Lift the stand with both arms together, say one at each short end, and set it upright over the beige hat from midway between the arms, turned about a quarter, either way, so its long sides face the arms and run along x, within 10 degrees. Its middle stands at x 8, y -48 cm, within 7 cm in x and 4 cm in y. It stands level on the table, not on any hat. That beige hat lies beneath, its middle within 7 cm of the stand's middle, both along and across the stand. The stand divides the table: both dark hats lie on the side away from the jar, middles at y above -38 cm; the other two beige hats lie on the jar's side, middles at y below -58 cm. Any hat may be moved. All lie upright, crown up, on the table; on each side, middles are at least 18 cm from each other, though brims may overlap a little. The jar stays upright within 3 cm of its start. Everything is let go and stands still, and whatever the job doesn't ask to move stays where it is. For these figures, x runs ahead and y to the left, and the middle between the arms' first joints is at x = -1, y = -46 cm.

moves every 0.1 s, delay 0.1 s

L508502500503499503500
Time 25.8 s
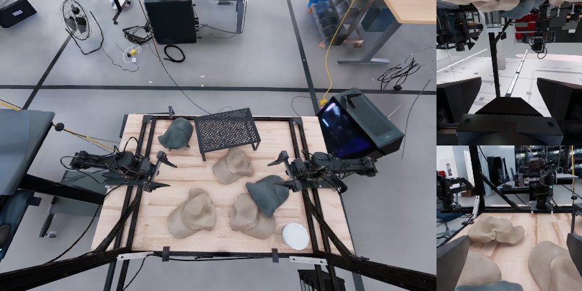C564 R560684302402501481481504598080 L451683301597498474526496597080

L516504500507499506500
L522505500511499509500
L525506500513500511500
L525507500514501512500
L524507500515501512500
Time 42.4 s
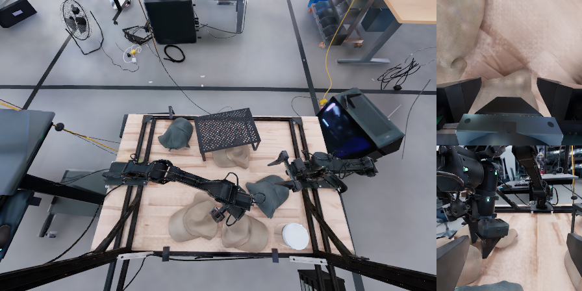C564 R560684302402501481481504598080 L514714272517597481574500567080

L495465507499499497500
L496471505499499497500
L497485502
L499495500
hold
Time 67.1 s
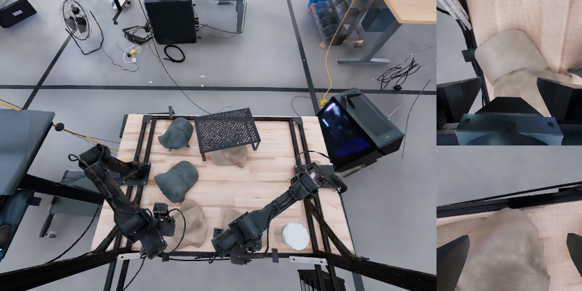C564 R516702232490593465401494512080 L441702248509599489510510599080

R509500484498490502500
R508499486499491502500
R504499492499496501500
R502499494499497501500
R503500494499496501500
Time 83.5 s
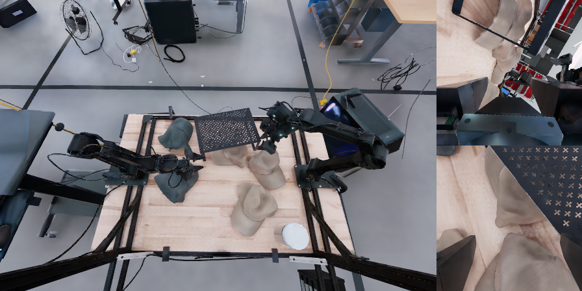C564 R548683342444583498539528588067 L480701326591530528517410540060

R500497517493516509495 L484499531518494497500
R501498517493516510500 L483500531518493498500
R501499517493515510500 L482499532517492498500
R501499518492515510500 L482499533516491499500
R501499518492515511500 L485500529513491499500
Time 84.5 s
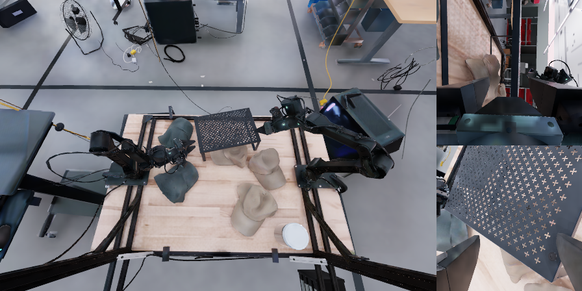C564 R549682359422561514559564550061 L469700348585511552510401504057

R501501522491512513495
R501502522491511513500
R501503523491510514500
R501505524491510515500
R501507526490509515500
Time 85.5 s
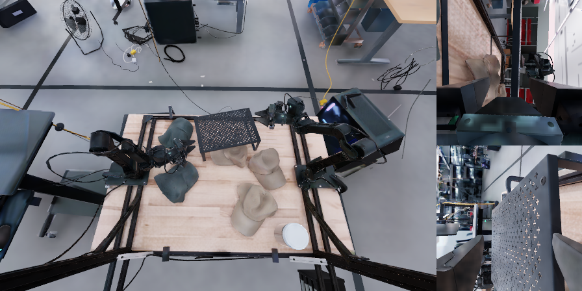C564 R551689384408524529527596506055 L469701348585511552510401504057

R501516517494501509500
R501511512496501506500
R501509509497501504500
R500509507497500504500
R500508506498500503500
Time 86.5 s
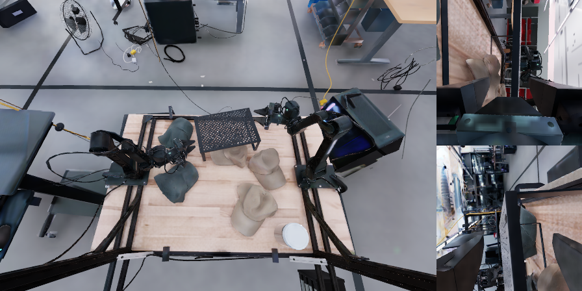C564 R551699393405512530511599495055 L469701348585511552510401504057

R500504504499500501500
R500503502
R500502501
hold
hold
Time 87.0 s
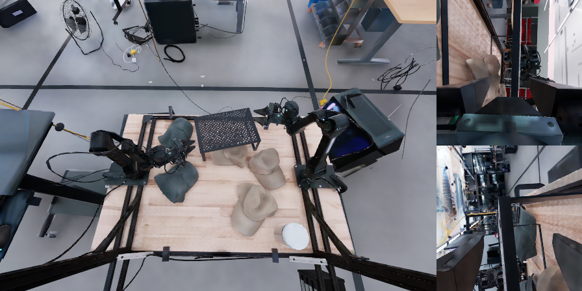C564 R551700394405511529510599494055 L469701348585511552510401504057

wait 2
R491500498499500501495 L509500502500500500494
R484500496499500501495 L516500503499500500494
R483500497 L518498504
R491500499 L510499502
R493499499 L508499502
R492499499 L509499502
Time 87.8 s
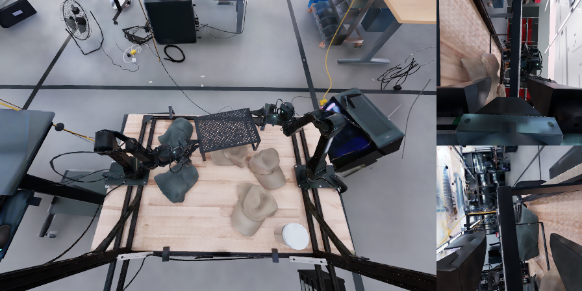C564 R545701393405511529509599493051 L474701349585511552510401505051

R492500499 L509499502
R494500500 L507500502
R495500499 L506500502
R495499500 L505499501
R495500499 L505499502
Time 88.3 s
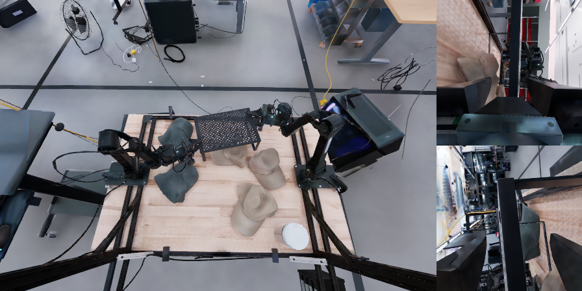C564 R542700392405511529509599493051 L478701350585511552510401505051

R495500500 L506499501
R496500500 L505500501
L502500501
hold
R501500501500501500494 L500499500501500500494
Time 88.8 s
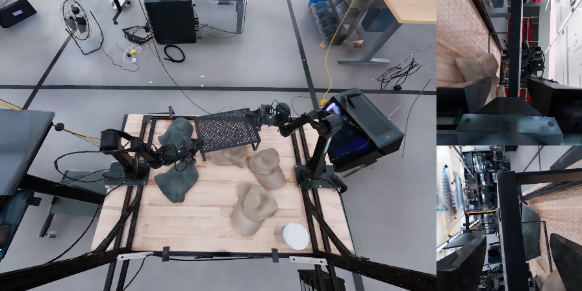C564 R540700392405511529510599493051 L480701350585512552510401505051

R501500501500501500494 L500499500501500500494
R500500500500500500488 L500500500500500500488
R500500500500500500488 L500500500500500500488
R500500500500500500488 L500500500500500500488
R500500500500500500488 L500500500500500500488
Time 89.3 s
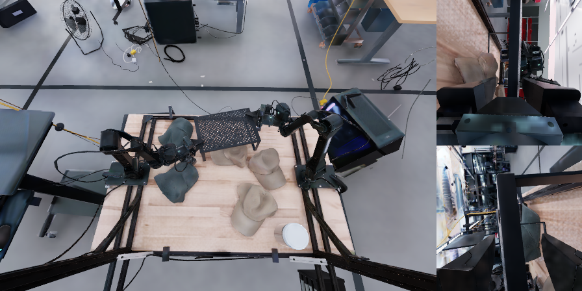C564 R540701392405511529510599493035 L480701350585511552510401505036

R500500500500500500488 L500500500500500500488
R500500500500500500488 L500500500500500500488
R500500500500500500488 L500500500500500500488
R500500500500500500489 L500500500500500500488
R500500500500500500490 L500500500500500500490
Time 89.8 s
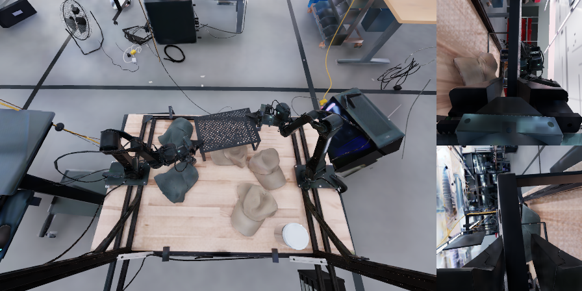C564 R540700392405511529510599494018 L480700350585511552510401505019

R500500500500500500494 L500500500500500500494
R500500500500500500494 L500500500500500500494
R500500500500500500494 L500500500500500500494
R500500500500500500504 L500500500500500500504
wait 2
R500487500 L500487500
R500473500 L500473500
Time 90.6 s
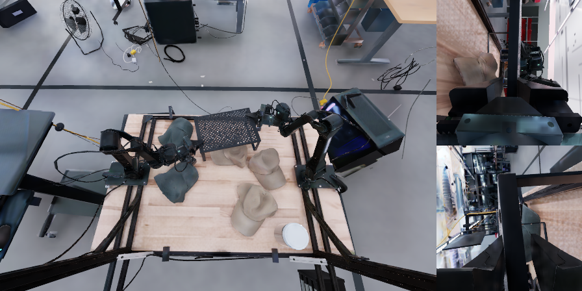C564 R540700392405512529510599493018 L480699350585511552510401506019

R500459500 L500459500
R500450500 L500451500
R500453500 L501454500
R500460500 L501461500
R500477500 L500479500
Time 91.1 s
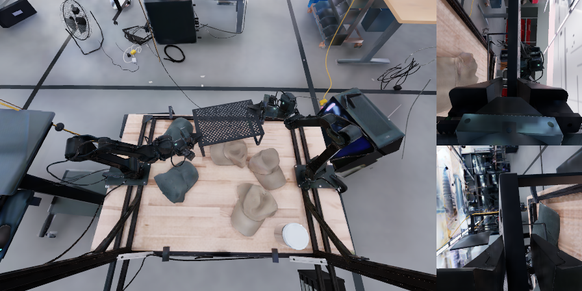C564 R540681392405512530510599493018 L480681351584511552510401506019

R499490500 L500491499
R499498500
R499497500
R500497500
R500498500
hold
R500498500
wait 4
R495500503500495500500 L506500490500497500500
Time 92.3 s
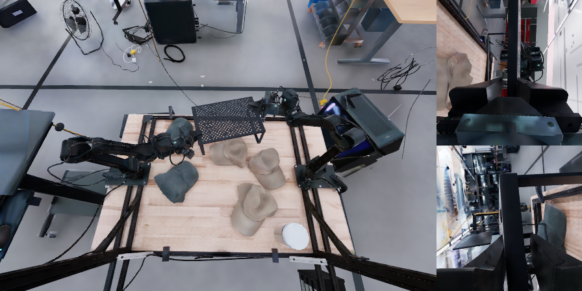C564 R540677393405512530510599493018 L480677351584511553510401506019

R490499506500491500500 L511500478500494500500
R484499507500487500500 L516500471500492500500
R481500506500486499500 L518499471500491500500
R483501504500487499500 L517499475500492500500
R482501503500487500500 L518499475500492499500
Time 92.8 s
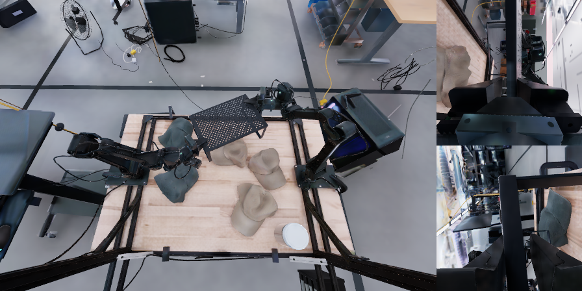C564 R533676396401511510511599495017 L487677338577511563510401505019

R479501502500486500500 L521500475500491500500
R481500501500487500500 L520499476500492500500
R479500499500487500500 L522498479500492499500
R476500498500486500500 L525499479500491500500
R479500498500488500500 L522500480500492500500
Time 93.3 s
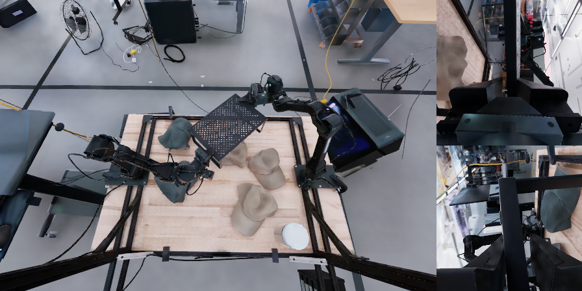C564 R523676397401510490510599497017 L497677327568510572509401505019

R477501495500487500500 L523499483500492500500
R474501493500485500500 L527500483500491500500
R478500494500488500500 L524499486500493500500
R477500490500487500500 L525499487500492499500
R473501488500485499500 L529499488500490500500
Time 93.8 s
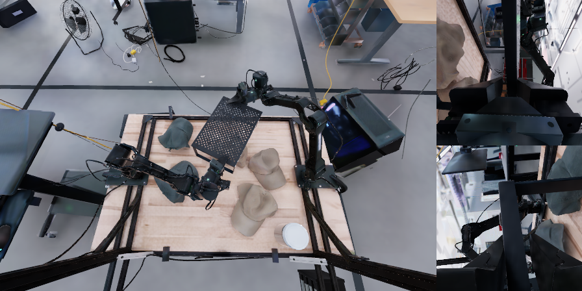C564 R510676394407509465510600499017 L511677318557509582508400505019

R478501490500488499500 L523499490500492500500
R479508487500489500500 L522506492499493499500
R477515485499487500500 L526513495500491500500
R480515487499489500500 L522511495500493500500
R487522491501493500500 L512521497500496500500
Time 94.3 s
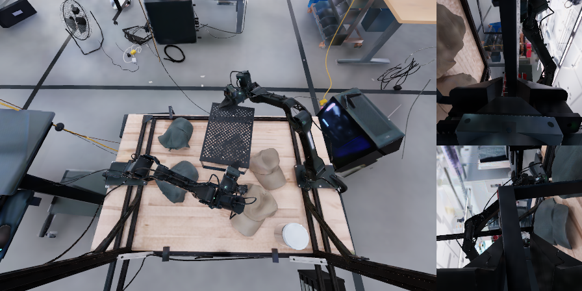C564 R499680387416508446509600500017 L523680314546509588508400506018

R492531495500497499500 L508529500
R495530498500498499500 L505529501500498500500
R497526499 L502525500
R499521500 L501519501
R500519500 L500518501
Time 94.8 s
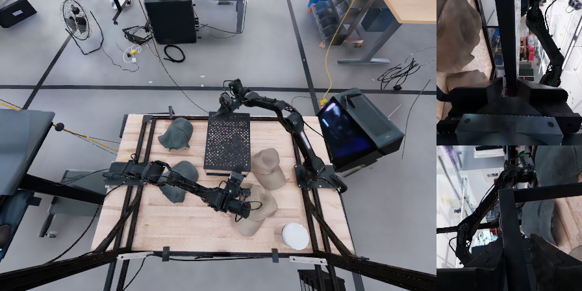C564 R496692385419509441510599501017 L526693313543510590508401507019

R500514501 L500512501
R500511500 L499510501
R500510500 L499508501
R500510500 L499508501
R500508500 L499507502
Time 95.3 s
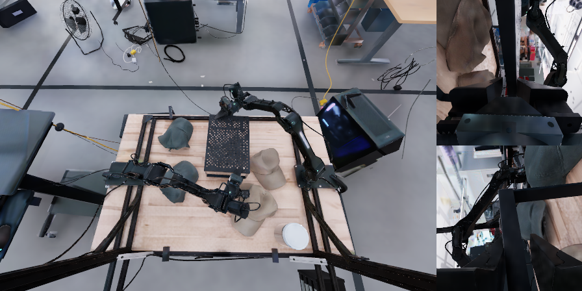C564 R496699385419509441510599501017 L526700313543510590508401507019

R500506500 L499505502
R500506500 L499505502
R500507500 L499506502
R500507500 L499507502
R500507500 L499507501
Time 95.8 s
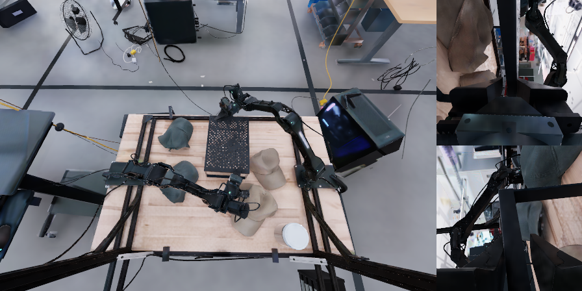C564 R496700385419509442510599501017 L526700313543509590506400507018

R501506500 L499505501
R500505500 L499505502
R500505499 L499505502
R500504500 L499505501
R501505500 L499505501
R501504500 L499504501
R500503499 L499504501
R500504499 L499504501
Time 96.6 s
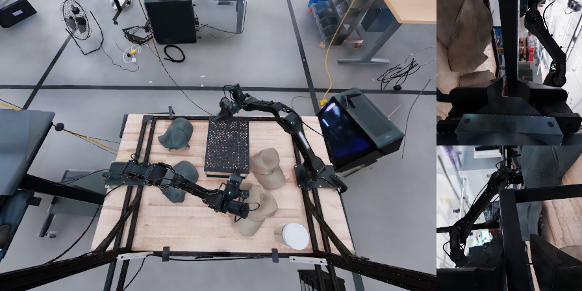C564 R496700385419509442509600502017 L526700313543509590506400507018

R500504499 L499504501
R500504500 L499504501
R500503500 L499505501
R500503500 L499504501
R500502500 L500503501
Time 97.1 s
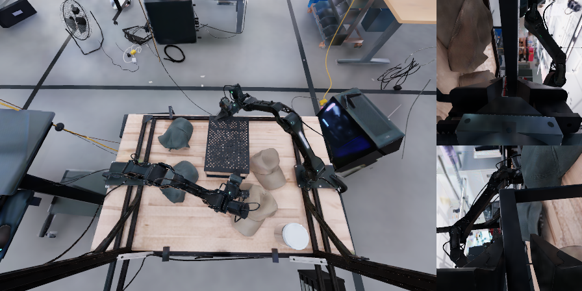C564 R496700385419509442509600502017 L526700313543509590506400507018

L499505501
R500502500 L499504501
L499504501
L499504501
L499504501
L499504501
L499504501
L499504501
R500502500500500500526 L499504501501500501526
R500502500500500500526 L499504501500500501526
R500501499500500500518 L499503501500499501518
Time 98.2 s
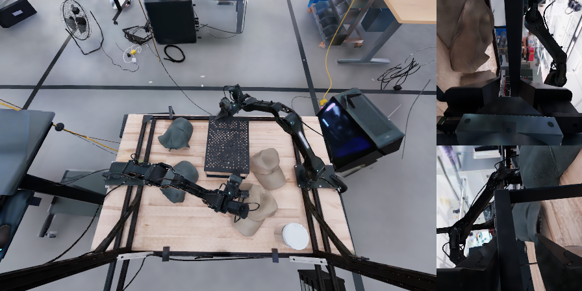C564 R496703385419510442511599501040 L526703313543510590508401507040

R500496500 L501498501
R500497500
hold
hold
R501496513500501500513 L498498487500502500513
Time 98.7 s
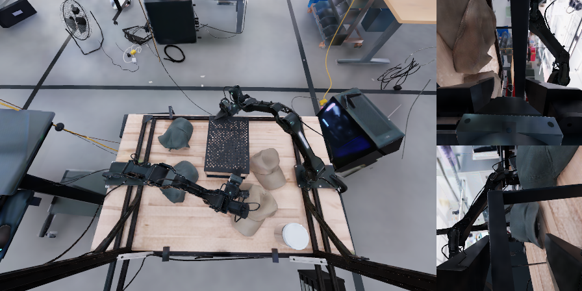C564 R496703385419509442511599501042 L526703314543510590508401507043

R502495526500502500513 L498496474500503500513
R503490530500504500508 L498491469500508500508
R504488529500506500500 L499486472500512499500
R501475516500507500500 L503473483499515496500
R500464507500508500500 L502461492499516498500
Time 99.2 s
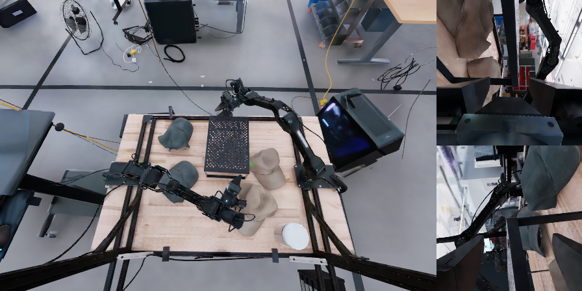C564 R497697397415509449510599501055 L525696301556509582507400506055

R499463501500505500500 L500462500500510500500
R500466500 L501465500500504500500
R500481500 L500480500
R500494500 L500494500
hold
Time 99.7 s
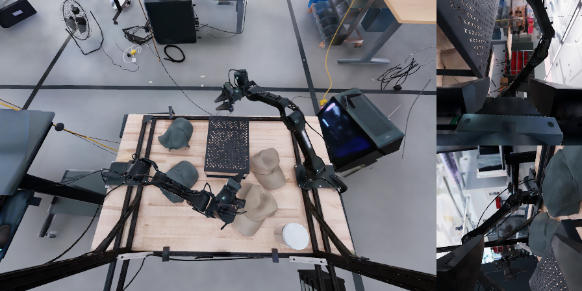C564 R497683397413510452511599501055 L525683301563509577509401505055

hold
hold
hold
hold
hold
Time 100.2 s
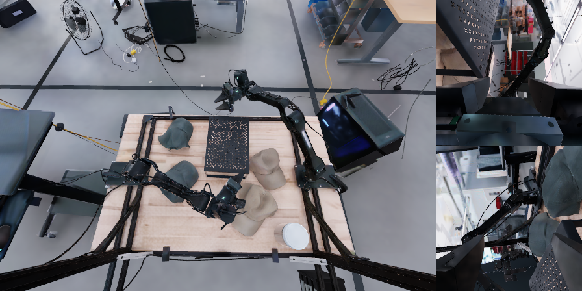C564 R497683397413510452511599500055 L525684301563510577509401505055

hold
hold
hold
hold
hold
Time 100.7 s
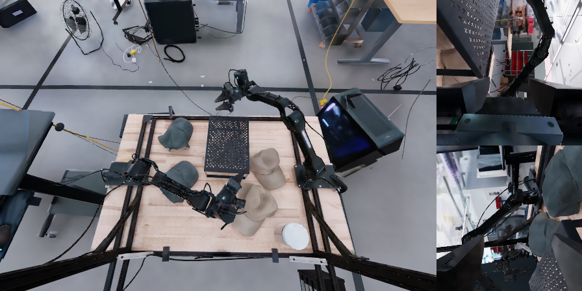C564 R497683397413510452511599500055 L525684301563510577509401505055

hold
hold
hold
hold
hold
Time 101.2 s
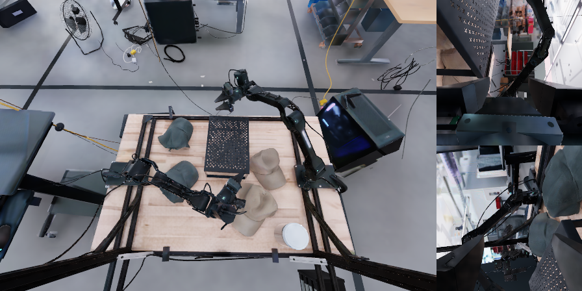C564 R497683397413510452511599500055 L525683301563510577509401505055

done
